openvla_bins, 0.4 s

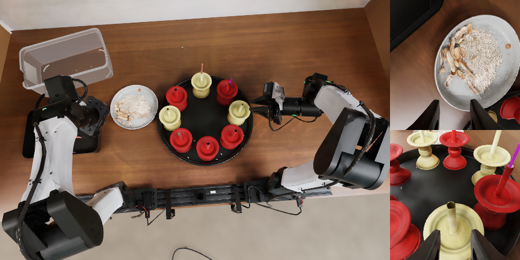R 195 -81 734, -87 -8 49, 26 -92 30, 27. L -297 -47 728, 6 -8 99, 51 -86 -10, 24. Camera 812, -1 -29 -96

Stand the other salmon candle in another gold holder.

128 128 128 128 128 128 77 91 138 130 100 131 99 65
